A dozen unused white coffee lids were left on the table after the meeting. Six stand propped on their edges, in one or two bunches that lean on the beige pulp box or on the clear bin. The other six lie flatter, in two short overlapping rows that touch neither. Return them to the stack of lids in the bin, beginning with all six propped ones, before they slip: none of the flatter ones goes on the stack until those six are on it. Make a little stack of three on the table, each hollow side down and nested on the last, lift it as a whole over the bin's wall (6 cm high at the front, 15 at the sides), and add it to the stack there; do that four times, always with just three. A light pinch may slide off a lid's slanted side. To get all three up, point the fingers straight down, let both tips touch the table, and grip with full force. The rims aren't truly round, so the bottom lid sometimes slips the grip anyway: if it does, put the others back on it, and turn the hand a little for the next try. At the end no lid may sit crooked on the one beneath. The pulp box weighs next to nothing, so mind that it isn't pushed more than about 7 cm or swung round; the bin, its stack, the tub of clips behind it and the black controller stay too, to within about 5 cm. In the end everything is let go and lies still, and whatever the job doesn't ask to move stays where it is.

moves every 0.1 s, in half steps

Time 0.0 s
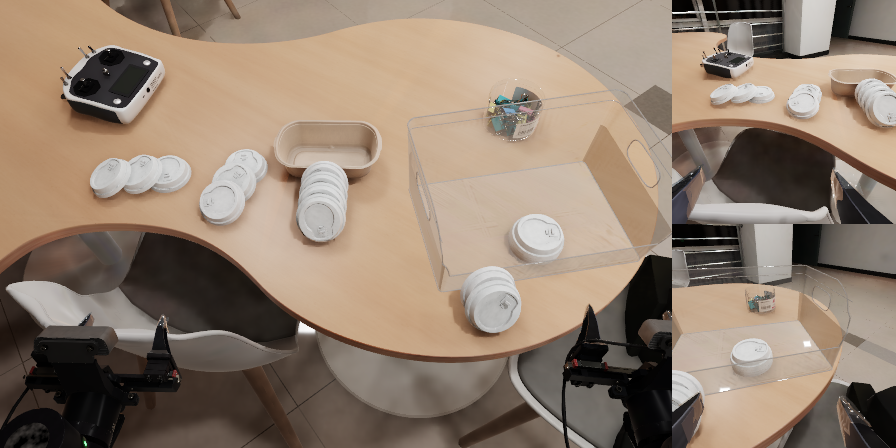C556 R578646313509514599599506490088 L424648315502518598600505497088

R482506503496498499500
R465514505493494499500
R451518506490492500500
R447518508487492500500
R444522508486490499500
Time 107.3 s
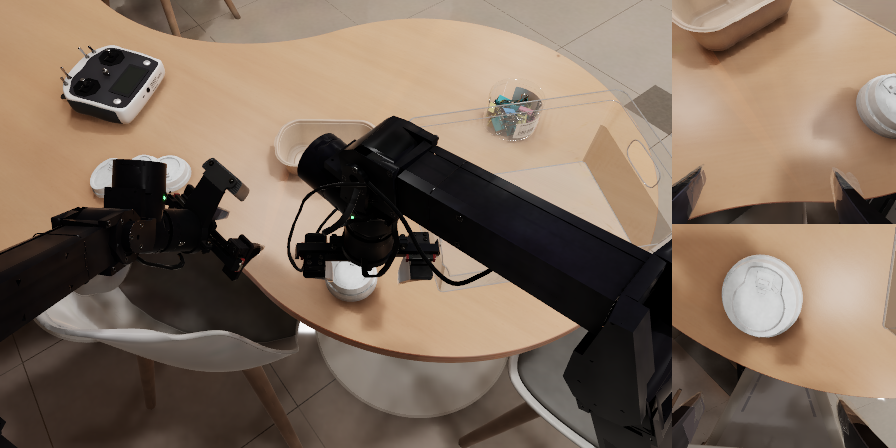C556 R499655331495600506600505498087 L452662357553571546569495428087

R472538550 L437496521505500491500
R483538556497498497500 L437496521505502491500
R492534551 L438496519503502490500
R500530541 L438496519503500490500
R502518523 L438496519502500491500
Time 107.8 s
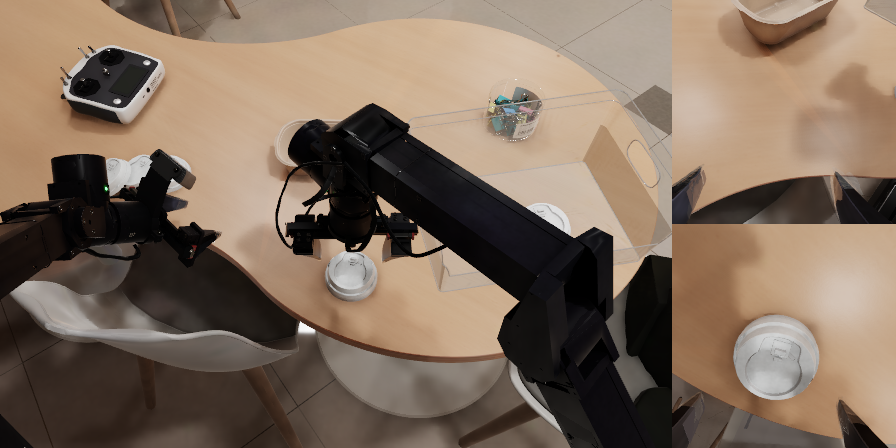C556 R496662343496600506600504498087 L435662363555567550571493430087

R501510506 L439494520502502491500
R500506497 L439496520503502490500
R500506497 L439498517503500490500
R500506497 L438498519503500490500
R500506497 L441496522503500490500
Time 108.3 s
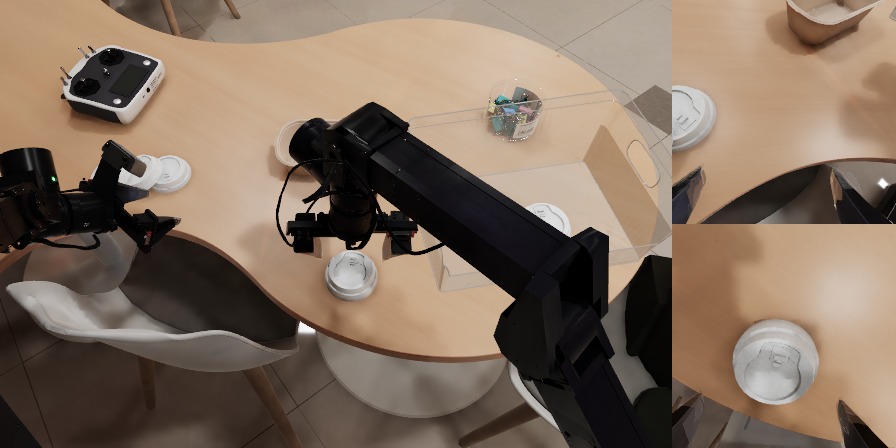C556 R496662344496600506600504499087 L418662369557563553573490432087

R501506498 L441496522500500490500
R501504498 L441496522500502490500
L441498522502502488500
L441500522502500488500
L441500522502500488500
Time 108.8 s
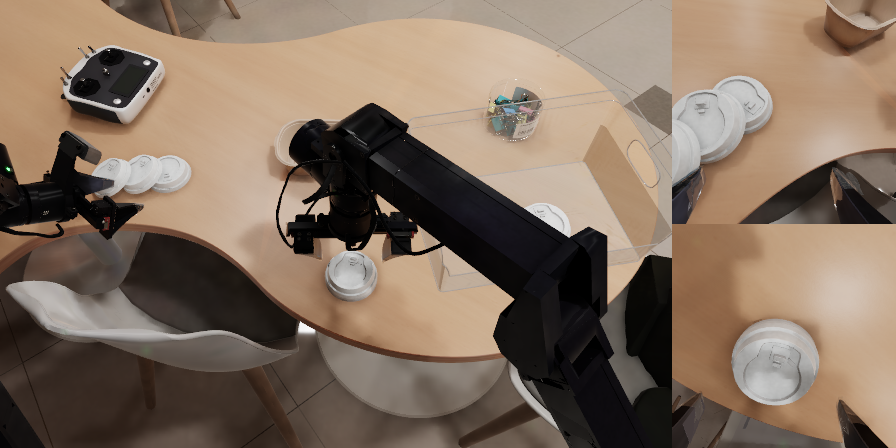C556 R496662343496600505600504499087 L402663376559559555574487434087

L443498523502500488500
L443500523499500489500
L447502524499500489500
L470500512500502490500
L477500509500502490500
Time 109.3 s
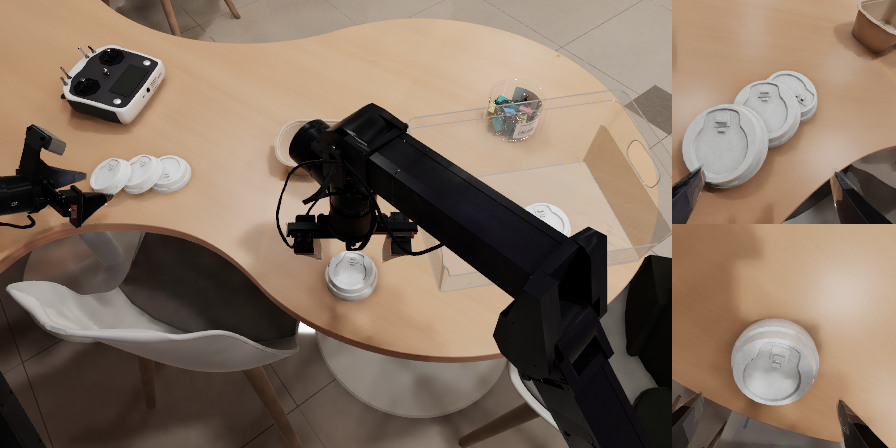C556 R496663343496600505600504499087 L388664383560556556575483436087

L476498514502502491500
L473500511501500493500
L479500506501500493500
L486496507501502493500
L489496507501502493500
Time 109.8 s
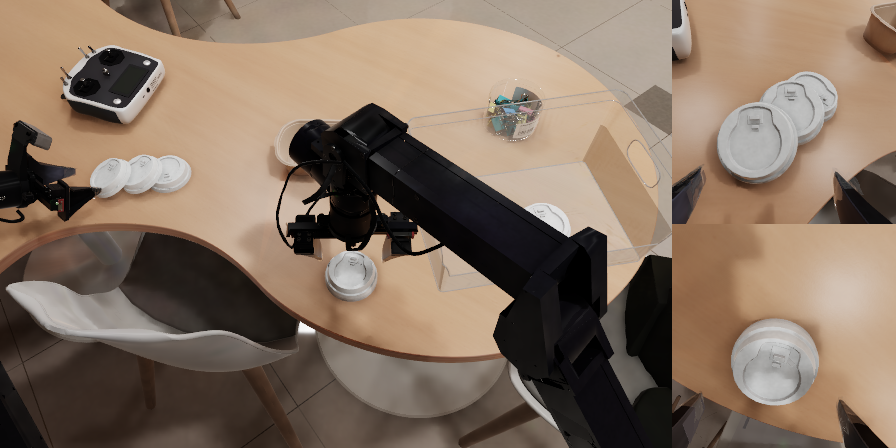C556 R496663343496600505600504499087 L382665386561555557575482437087

L492498504501502493500
L492498501501502493500
L492496504501502493500
L492496504501502493500
L496496502502500494500
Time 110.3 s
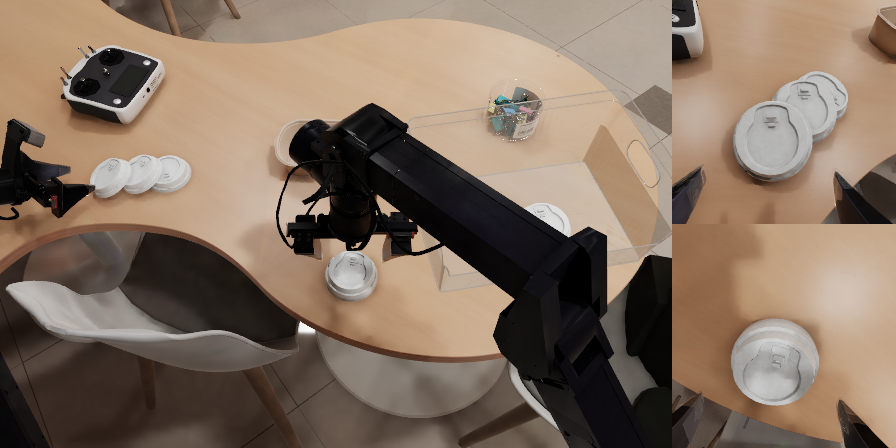C556 R496663343496600505600504499087 L379666388562555557575480437087

L501496498502502494500
L504494498
L504492498
L505492497
L504492495
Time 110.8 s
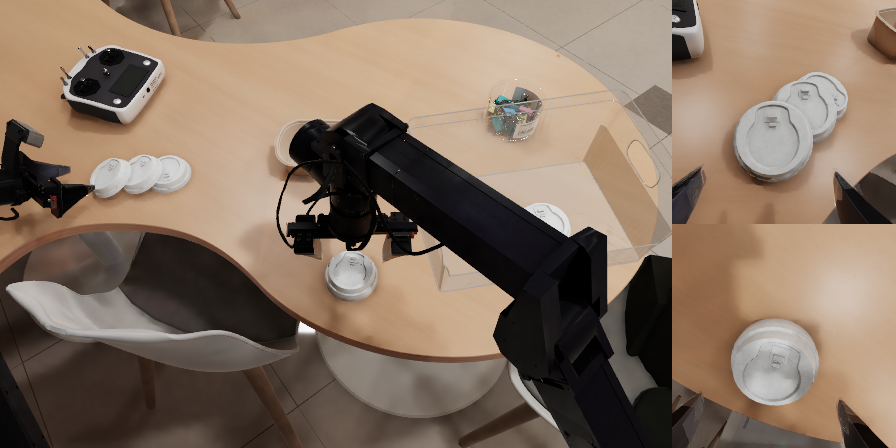C556 R496663343496600505600504499087 L379666388562554557575480437087

L503496497
hold
hold
hold
hold
R497520500498500499500 L511506512
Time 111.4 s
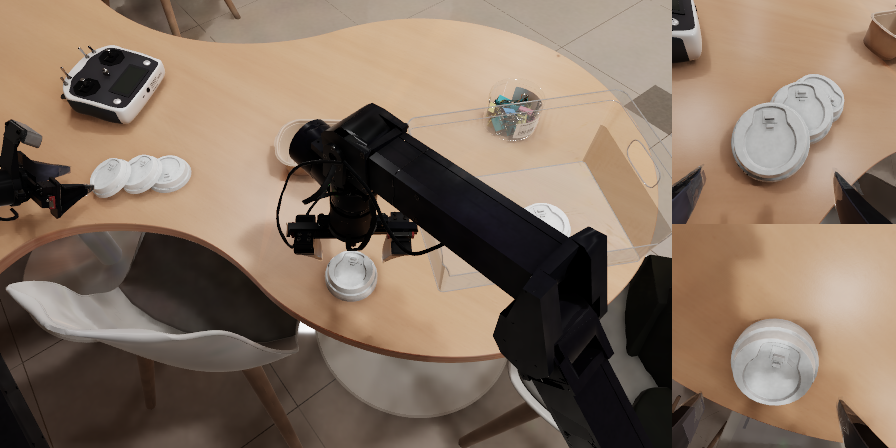C556 R496663343496600505600504499087 L379666388563553557574479436087

R496538499495500496500 L521514522497500500500
R494554501494500495500 L530526533
R494558501495500496500 L532534537
R493546502 L523534529
R495534503 L516536518
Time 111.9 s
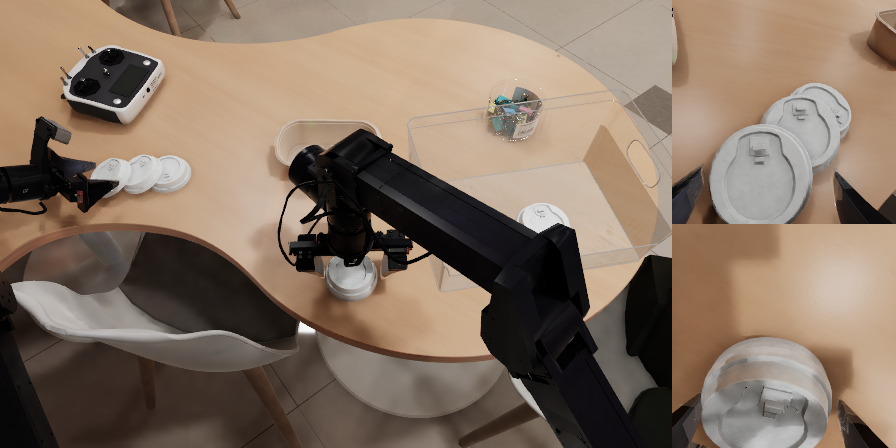C556 R496675343500600500600500499087 L387671394565552555573478435087

R495528503 L505534512
R495526503 L505532512
R493514505 L505522509
R493512505 L499512507
R493512505 L496506505497498503479
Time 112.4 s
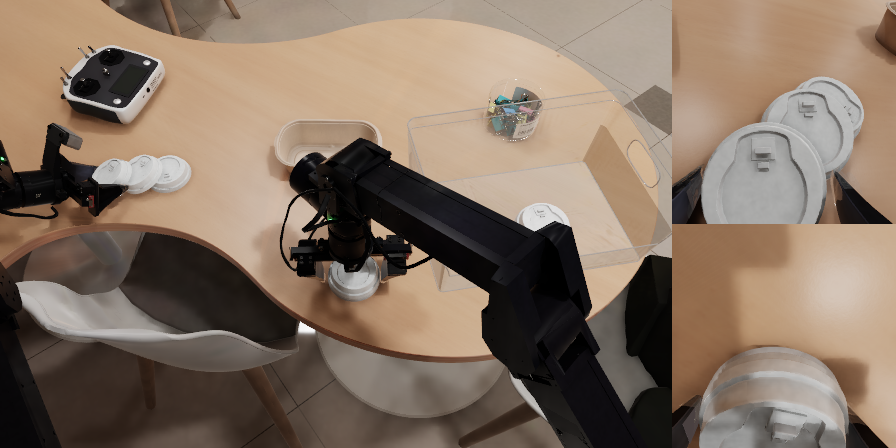C556 R496677343500600501600500499087 L388675395565552556573478435085

R493512505 L496508505497498503479
R493512505502500501479 L497506503497498503485
R493512505502500501479 L496506502497498503485
R495512503500500503485 L493492502497498503485
R495510503500500503485 L493478499
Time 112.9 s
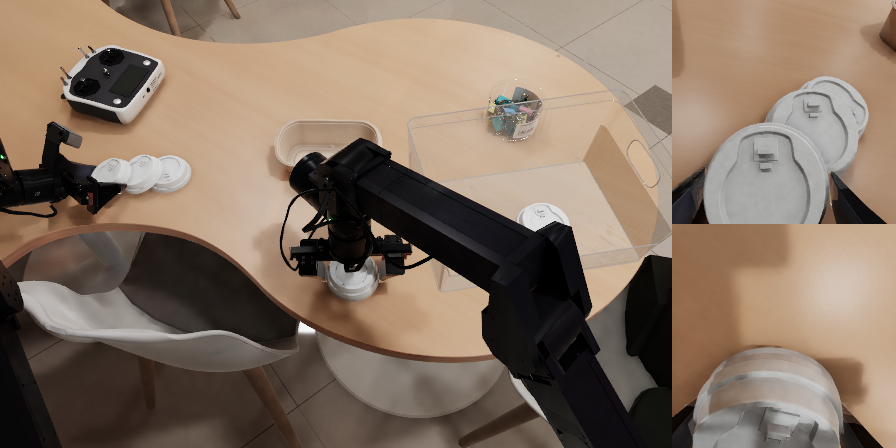C556 R496677343500600501600500499082 L388675395563554555574478436082

R495510503500500503485 L493458496
R495510503 L489442494
R495496503 L494442495
R495482503 L504450493
R496468502 L507466495
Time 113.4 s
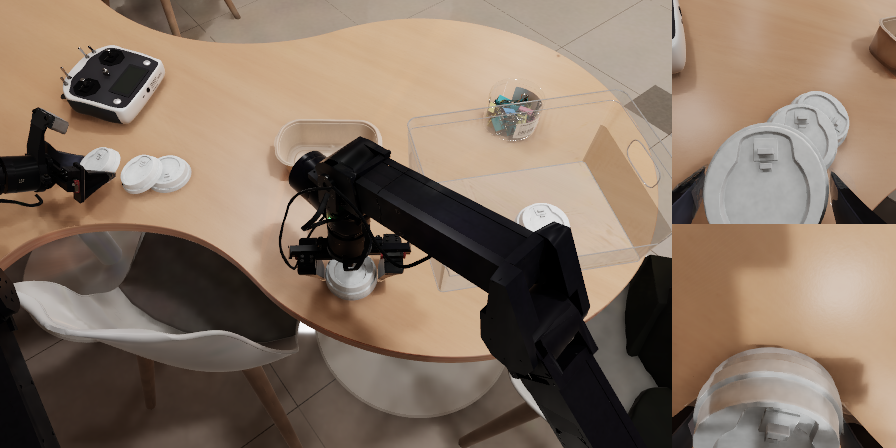C556 R495677343499600501600501499082 L386666395563555555575477438082

R498458499503500503490 L504474498
R501456498 L503482500
R501466498 L503484500
R501466498503500503490 L502484501
R501466498 L502486501
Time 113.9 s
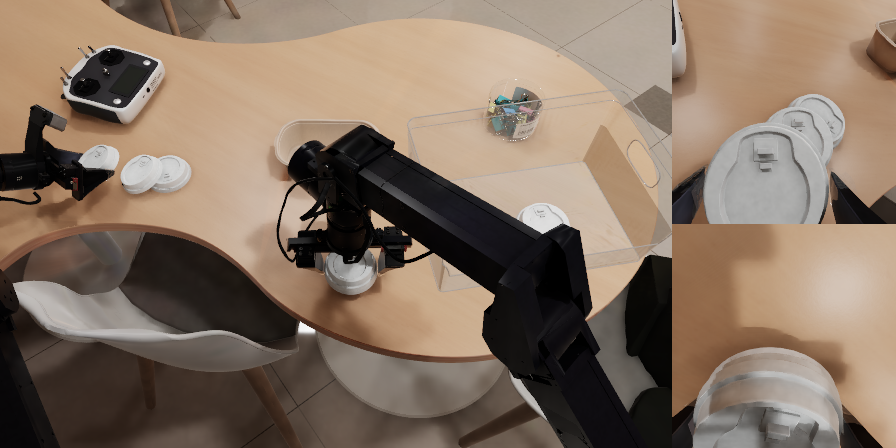C556 R495672343498600501600502499082 L387665394563555555575477437082

R500464500505500504490 L502488501
R500466500505500504490 L503492500
R500468500506500502490 L503494500
R500470500
R500472500
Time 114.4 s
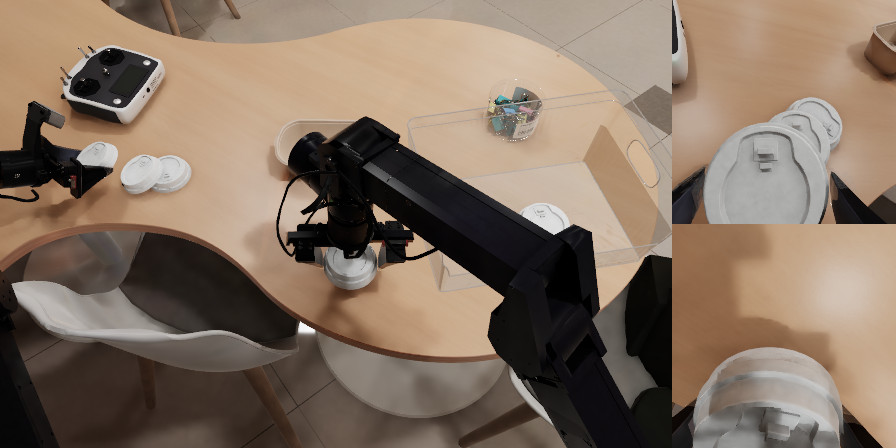C556 R495668343497600503600503499082 L387663394563554555574478437082

R500476500
R501482498
R501486498
R501486498
R501486498
R501486498
R500488500
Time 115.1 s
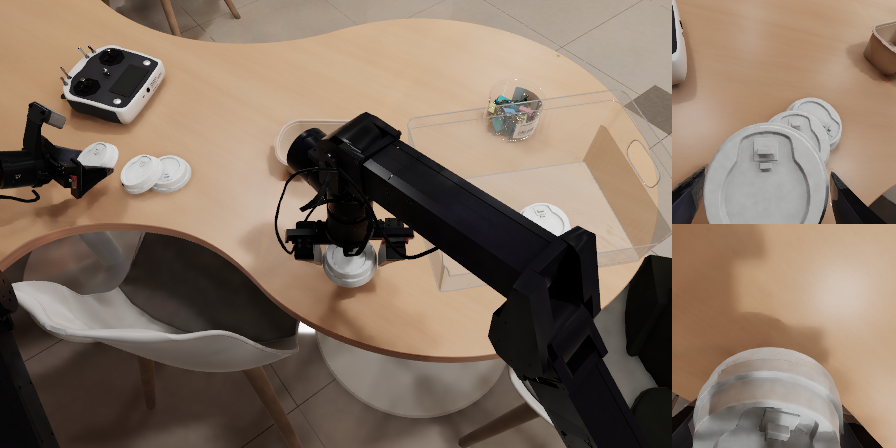C556 R495666343497600504600503499082 L387664394563554555574478437082

R502492501
R500496500
R500496500
hold
hold
